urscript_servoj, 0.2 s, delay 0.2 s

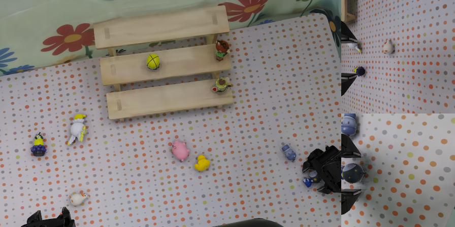R joints 22 -24 -7 -95 -118 31 -78, 241 -327 21, -6 15 -99, -91 -42 -1, 49. L joints -33 85 -95 -139 -90 0 -55, 243 265 161, 48 0 -88, 2 100 1, 46. Camera 155 35 1196, 24 -4 -97, -17 -99 0
servoj([0.3773, -0.4249, -0.1155, -1.6521, -2.0589, 0.5459, -1.3578]) # right
rq_move(140) # right
servoj([-0.5772, 1.4797, -1.6523, -2.4267, -1.5686, -0.0073, -0.9553]) # left
rq_move(146) # left

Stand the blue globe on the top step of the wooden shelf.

servoj([0.3802, -0.4559, -0.0893, -1.6520, -2.0756, 0.5186, -1.3335]) # right
rq_move(213) # right
rq_move(143) # left
